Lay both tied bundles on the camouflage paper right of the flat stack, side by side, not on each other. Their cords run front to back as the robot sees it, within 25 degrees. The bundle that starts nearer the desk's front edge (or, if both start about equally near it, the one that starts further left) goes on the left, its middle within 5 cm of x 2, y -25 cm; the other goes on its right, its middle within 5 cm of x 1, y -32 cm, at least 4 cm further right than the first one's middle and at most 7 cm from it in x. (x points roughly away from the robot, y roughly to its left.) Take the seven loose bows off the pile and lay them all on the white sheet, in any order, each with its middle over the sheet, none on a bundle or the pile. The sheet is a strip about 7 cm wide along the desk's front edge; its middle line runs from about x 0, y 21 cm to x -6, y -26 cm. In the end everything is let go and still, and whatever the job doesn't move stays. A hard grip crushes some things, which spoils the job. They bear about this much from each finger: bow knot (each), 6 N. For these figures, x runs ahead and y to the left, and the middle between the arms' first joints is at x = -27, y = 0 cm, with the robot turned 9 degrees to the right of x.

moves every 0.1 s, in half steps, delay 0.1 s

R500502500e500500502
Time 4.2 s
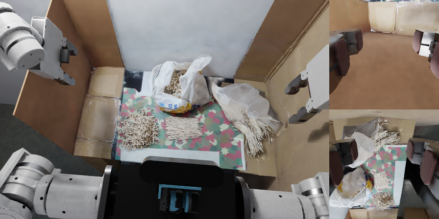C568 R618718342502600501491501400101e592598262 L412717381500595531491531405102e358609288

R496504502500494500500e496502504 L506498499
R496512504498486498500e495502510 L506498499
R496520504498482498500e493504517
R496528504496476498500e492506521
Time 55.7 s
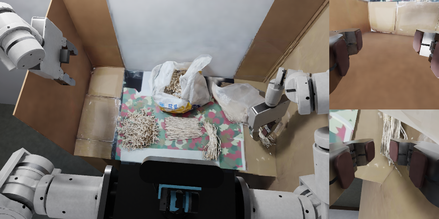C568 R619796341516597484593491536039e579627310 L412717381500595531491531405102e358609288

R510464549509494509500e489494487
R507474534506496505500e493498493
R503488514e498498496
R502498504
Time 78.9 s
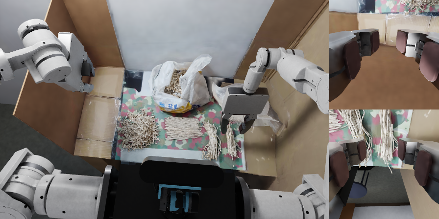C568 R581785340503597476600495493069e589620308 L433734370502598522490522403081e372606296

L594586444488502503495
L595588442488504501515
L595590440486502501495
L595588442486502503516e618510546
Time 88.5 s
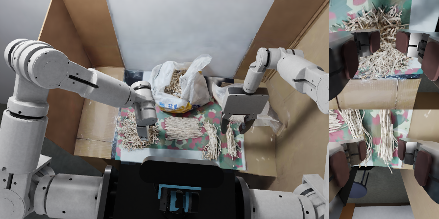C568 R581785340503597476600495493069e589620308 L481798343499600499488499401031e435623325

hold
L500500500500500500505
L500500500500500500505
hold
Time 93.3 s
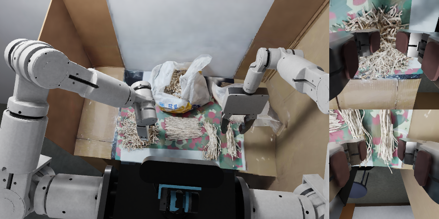C568 R581785340503597476600495493070e589620308 L481798343499600499488499401031e435623325

hold
hold
hold
hold
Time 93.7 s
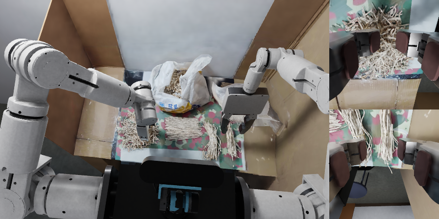C568 R581785340503597476600495493069e589620308 L481798343499600499488499401031e435623325

hold
hold
hold
hold
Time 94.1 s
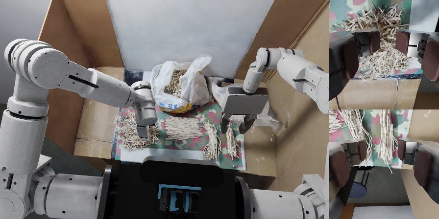C568 R581785340503597476600495493069e589620308 L481798343499600499488499401031e435623325

hold
L500498500
L500496500
L500486500
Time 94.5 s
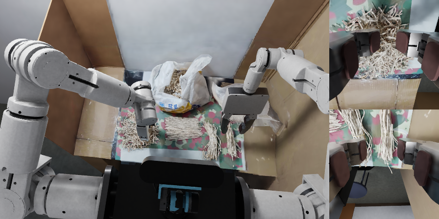C568 R581785340503597476600495493070e589620308 L480798343499600499488499401031e435623325

L500478500
L502474502
L502474500
L502482500
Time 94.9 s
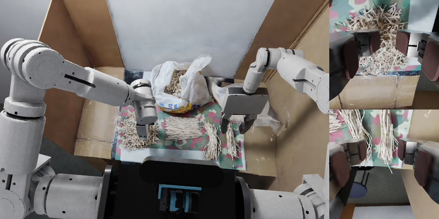C568 R581785340503597476600495493070e589620308 L480793343499600499488499401031e433621324

L500490502
L500496502
hold
hold
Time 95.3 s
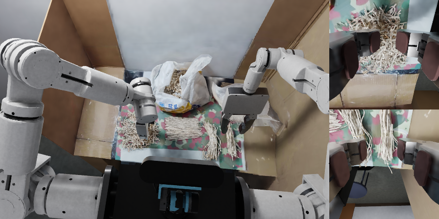C568 R581785340503597476600495493070e589620308 L480792343499600500488499401031e432621324

hold
hold
hold
hold
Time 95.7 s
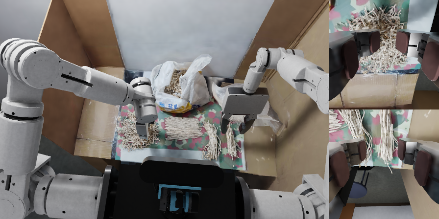C568 R581785340503597476600495493070e589620308 L480792343499600500488499401031e432621324

hold
hold
hold
hold
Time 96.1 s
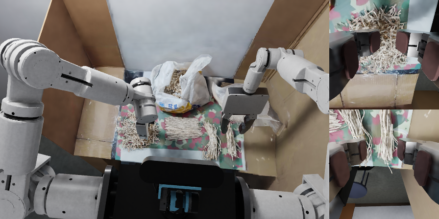C568 R581785340503597476600495493070e589620308 L480792343499600499488499401031e432621324

hold
hold
hold
hold
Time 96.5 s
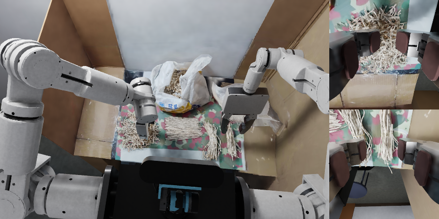C568 R581785340503597476600495493069e589620308 L480792343499600499488499401031e432621324

hold
hold
hold
hold
